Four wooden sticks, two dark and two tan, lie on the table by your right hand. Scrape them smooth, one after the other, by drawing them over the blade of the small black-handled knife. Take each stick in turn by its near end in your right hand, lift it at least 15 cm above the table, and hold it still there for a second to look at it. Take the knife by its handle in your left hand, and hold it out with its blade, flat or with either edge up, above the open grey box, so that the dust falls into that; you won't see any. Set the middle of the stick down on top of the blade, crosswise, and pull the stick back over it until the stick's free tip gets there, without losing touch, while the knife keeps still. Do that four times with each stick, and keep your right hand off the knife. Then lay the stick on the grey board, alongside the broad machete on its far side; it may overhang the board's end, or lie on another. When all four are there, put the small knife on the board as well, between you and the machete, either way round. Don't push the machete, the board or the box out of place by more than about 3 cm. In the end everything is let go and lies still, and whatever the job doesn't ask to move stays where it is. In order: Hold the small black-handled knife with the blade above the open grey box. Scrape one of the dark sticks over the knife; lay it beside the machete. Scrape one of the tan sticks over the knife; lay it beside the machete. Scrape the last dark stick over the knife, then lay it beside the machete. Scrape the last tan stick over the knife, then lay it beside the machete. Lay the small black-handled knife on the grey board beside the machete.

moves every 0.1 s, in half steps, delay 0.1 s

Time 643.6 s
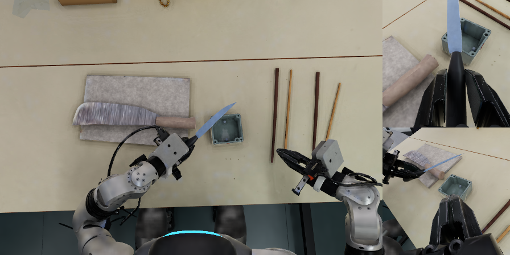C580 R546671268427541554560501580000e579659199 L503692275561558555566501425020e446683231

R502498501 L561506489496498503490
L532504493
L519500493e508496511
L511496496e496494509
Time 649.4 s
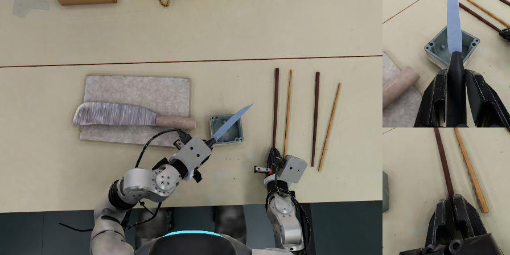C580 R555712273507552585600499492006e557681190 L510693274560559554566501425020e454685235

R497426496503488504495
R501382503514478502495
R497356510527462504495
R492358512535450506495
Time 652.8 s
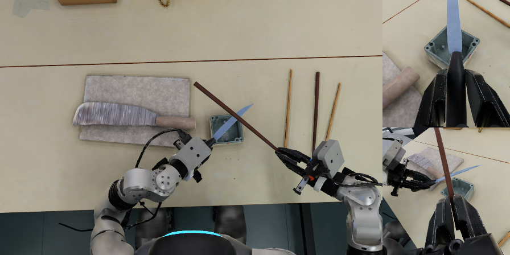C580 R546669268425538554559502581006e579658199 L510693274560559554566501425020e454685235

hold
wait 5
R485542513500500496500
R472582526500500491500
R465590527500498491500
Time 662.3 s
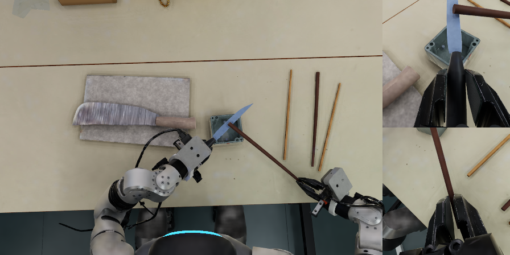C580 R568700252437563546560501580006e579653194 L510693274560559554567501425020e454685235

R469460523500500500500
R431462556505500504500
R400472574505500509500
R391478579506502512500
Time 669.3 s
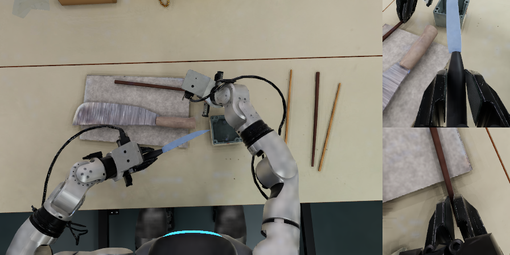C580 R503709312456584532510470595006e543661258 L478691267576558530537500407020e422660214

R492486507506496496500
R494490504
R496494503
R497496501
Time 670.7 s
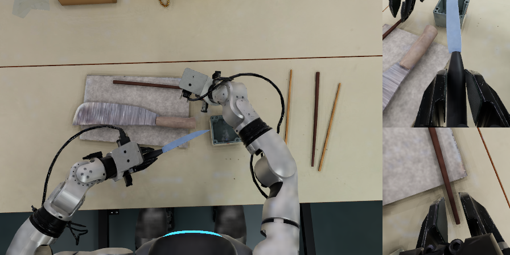C580 R503707313457584533508467594019e543660258 L478691267576558530537500407020e422660214

R504488495
R511472492
R520448485
R526432483
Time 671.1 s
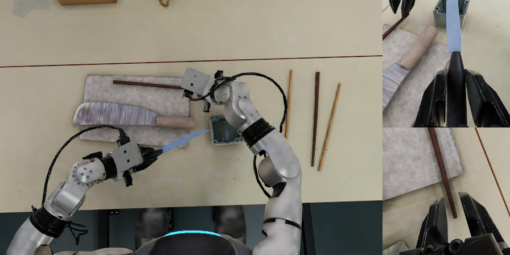C580 R506703313458584534508466594019e548659257 L478691267576558530537500407020e422660214

R548428474501512516500
R564430468501524529500
R581448461503540546506
R579462460507548554506
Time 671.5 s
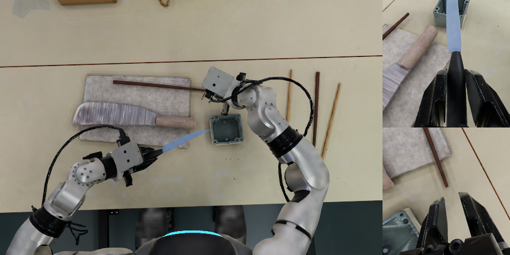C580 R519694307454579540525469592021e561659250 L478691267576558530537500407020e422660214

R576472457511554552505
R570468460514558544500
R567474452512562535500
R569484444511566528500
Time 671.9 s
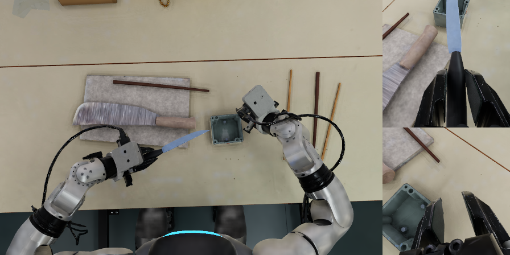C580 R535695296455565562568480571026e572668228 L478691267576558530537500407020e422660214

R575490436511570523500
R578496429509574522500
R586500426508578521500
R588502422508578521500
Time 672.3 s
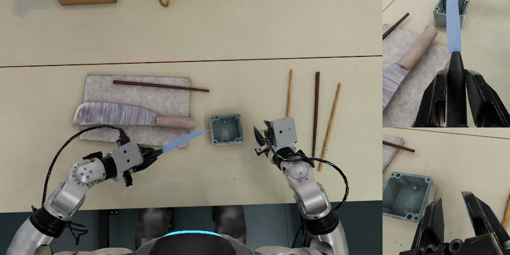C580 R548697282479558579594491532026e569676207 L478691267576558530537500407020e422660214

R585506423505574518500
R580508425506568516500
R557504445504548511500
R539504461503532508500
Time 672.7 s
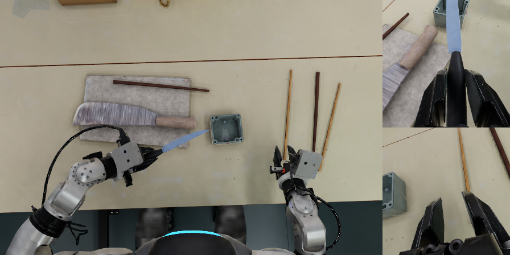C580 R560699271503555583600500496026e561680193 L478691267576558530537500407020e422660214

R517502479501516503500
R505504485497506501500
R500504491
R498506490
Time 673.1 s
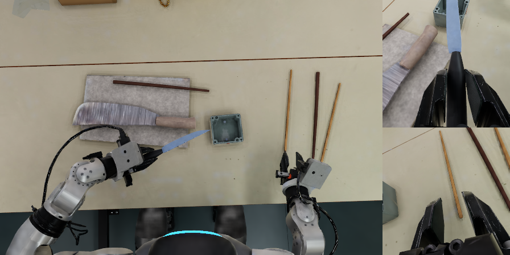C580 R563698270509553584599501489026e558680190 L478691267576558530537500407020e422660214

R496508489
R496508489
R496506494
R497502496
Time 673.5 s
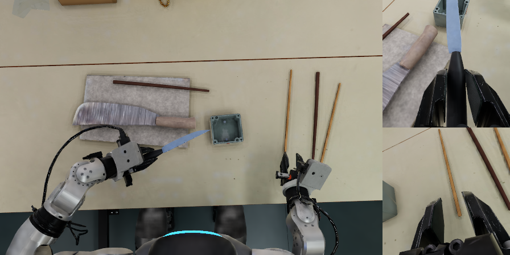C580 R562698269509554584599501489026e558680189 L478691267576558530537500407020e422660214

R497502496
hold
hold
hold
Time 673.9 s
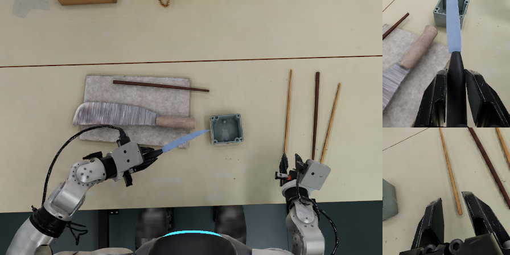C580 R562699269508555583599501490026e558680189 L478691267576558530537500407020e422660214

R503516508
R504530515
R508552524500502500495
R508562530501502498495
R506558525501502498495
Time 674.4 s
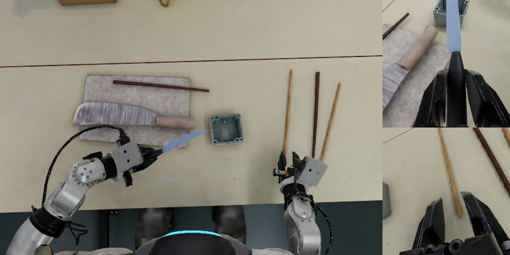C580 R563706272508556583599502489022e557681191 L478691267576558530537500407020e422660214

R504548515
R501534507
R500524504
R499516502500500500480
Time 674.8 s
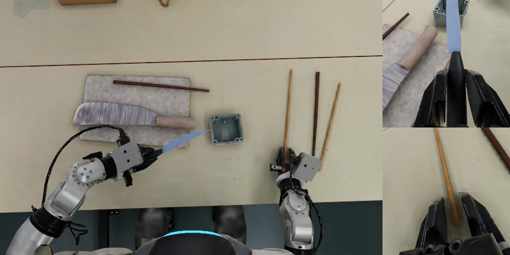C580 R563712275510553584599501488020e556682192 L478691267576558530537500407020e422660214

R499516497496500500480
R494514495495498502493
R494514495495498502500
R494514495495498502500
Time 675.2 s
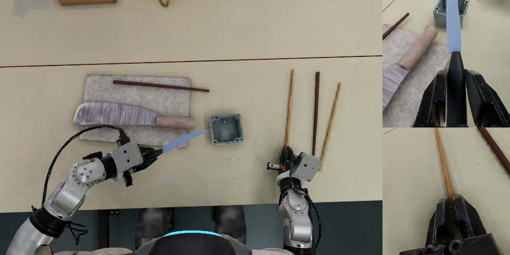C580 R564712275510552585599500488006e556682192 L478691267576558530537500407020e422660214

R494514495495498502500
R495494493493498501496 L516500503499496502490
R495472493 L535500506498490504490
R488426492497492501496 L558502508496484505490
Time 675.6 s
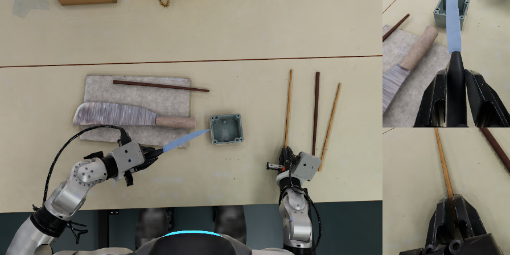C580 R563710274508556582599500490006e558681193 L482690269574558534540503408020e424663219

R485386495504484502495 L572510503491480505490
R473374496513462502495 L569514500488480506490
R464386492514444502495 L561520494488482507490
R464406492515434505495 L550520493489484508490
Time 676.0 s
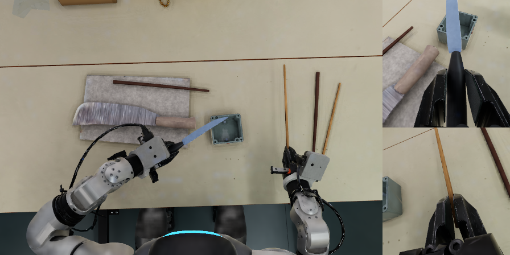C580 R559695272492555583600501509006e564677193 L493690271569559541550501413020e430669228

R465416494517434506495 L546516496491486509490
R468420498519434507495 L544514497493488510490
R469420496519432507495 L543512498494488508490e545510546
R471420495520430505495e539450525 L546512497494488508490e542500542
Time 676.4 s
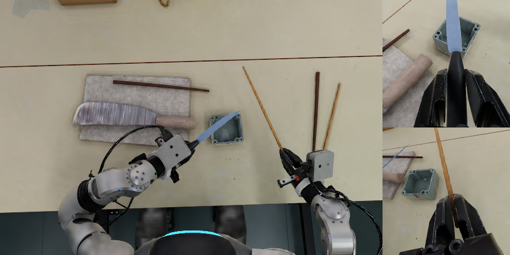C580 R550681270449548571583506556006e574666195 L502691273561563548559503419020e441676238

R472422493518430504495 L552510498493488505490
R482436496517446501495 L553510496493488505490
R489450499514462502495 L547510498495490506490
R497468501513482502495 L530508497496494505490
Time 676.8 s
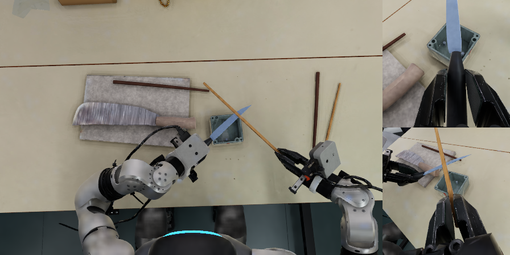C580 R546673268427542554561505579006e578661199 L511691273556565551565503424020e448676243

R502480505509494500495 L515504496
R504486506510500498495 L506502496
R504486506508500497495 L509498495
R504486506508500497495 L509498495
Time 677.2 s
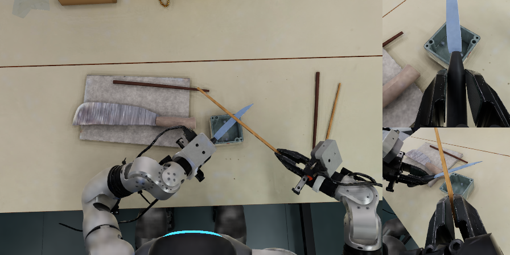C580 R546672268426541553560504580006e579660200 L511692273555566551567503425020e450676244

R504486506507500499495 L509496495
R504488506507500499495 L506498496
R503492504 L504498497
R501496503
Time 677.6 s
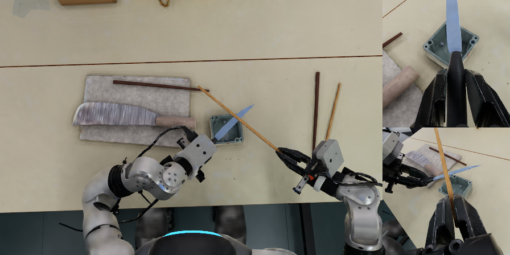C580 R546671268426540554560502580006e579660200 L511692273555566551566503425020e450676245

hold
hold
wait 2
R500500500500500500508
hold
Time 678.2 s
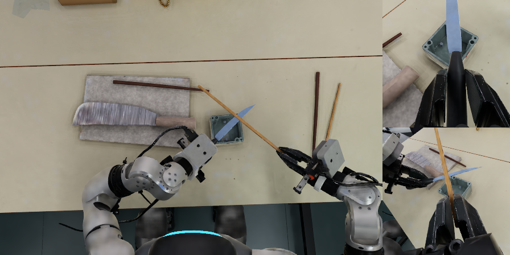C580 R546670269426540555560501580006e579660200 L511692273555566551566503425020e450676245

hold
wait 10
R488540512
R473578525
R467586526
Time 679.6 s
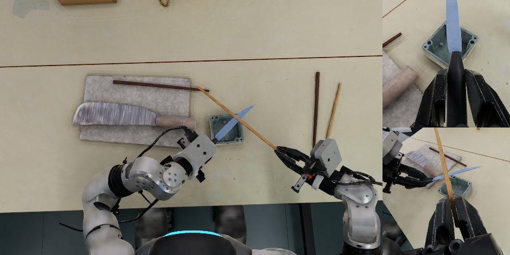C580 R544677271426539555560501580006e578663201 L511692273555566551566503425020e450676245

R465574521
R477556511
R486546507
R493538501497498496500
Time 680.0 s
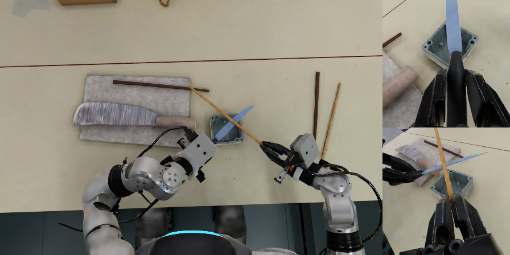C580 R541687274426540554560501580006e576667203 L511692273555566551566503425020e450676245

R496530500495498493500
R503518493495500493500
R511506487
R524508478
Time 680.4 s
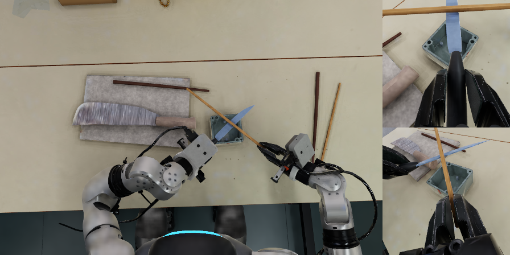C580 R542690272428544553560501580006e576668202 L511692273555567550566503425020e450676245

R533506474
R544506468499498497500
R551508462
R557510459500500496500
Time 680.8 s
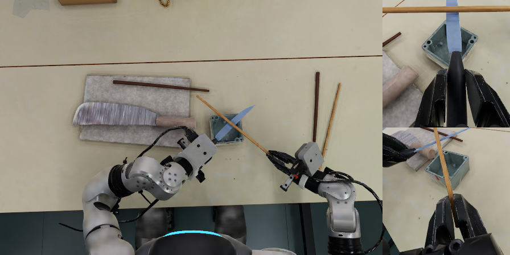C580 R548692267428546552560502580006e575666198 L511692273555567550566503425020e450676245

R560512458
R561514456500500496500
R562514454
R561514456499500497500
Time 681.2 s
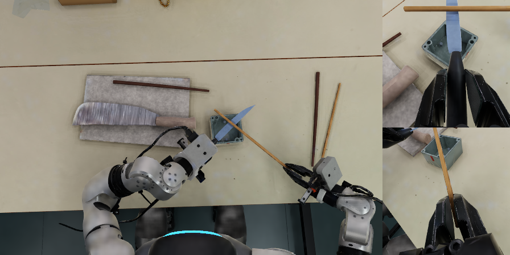C580 R559695259430548552560501580006e574665194 L511692273555566550566503425020e450676245

R557514459499500497500
R549510463497500496500
R541506464e507478495
R524484478e511464490
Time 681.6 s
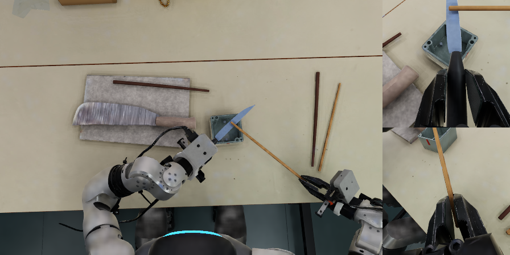C580 R569697252431552551559501580006e575663192 L511692273555566550566503425020e450676245

R509462491500500500500
R463456527
R429460555505502504500
R398470573504500506500
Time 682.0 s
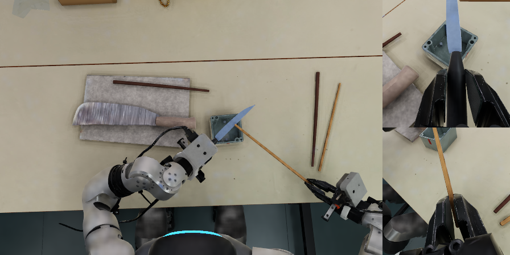C580 R565691256431552551559499581006e577659193 L511692273555566550566503425020e450676245

R387480579503502508500
R389490573500500509500
R396500565499500511500
R424512543497502507500
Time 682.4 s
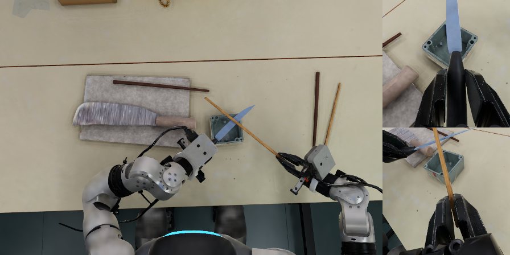C580 R547688271429547553559497581006e579659200 L511692273555566550566503425020e450676245

R446520525495502506500
R472526509495502502500
R486526502496500500500
R503520493
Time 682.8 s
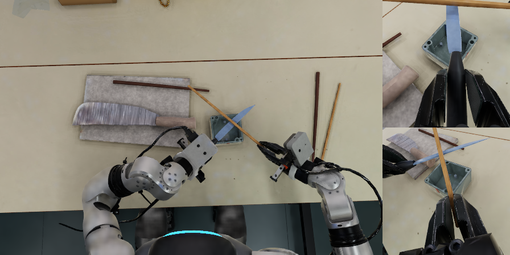C580 R540691274429547552560501580006e579662205 L511692273555566550566503425020e450676245

R514508489
R526506479497500496500
R534506474
R544508468500500496500
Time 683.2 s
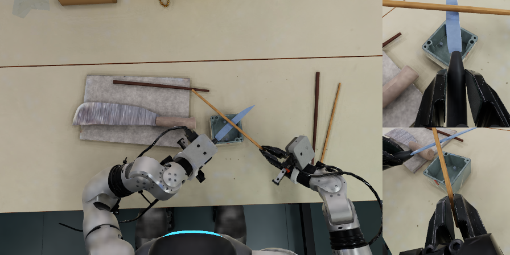C580 R545694270430549551560502580006e579661201 L511692273555566550566503425020e450676245

R550508466500500496500
R556512462500500496500
R559512460500500496500
R561514456500500496500
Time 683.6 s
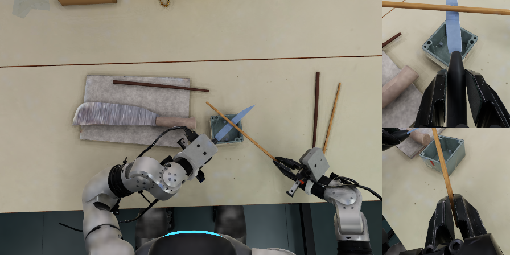C580 R553696263431552551560502580006e578660197 L511692273555566550566503425020e450676245

R561516456498500495500
R560516458
R557514459498500495500
R549510462498500495500
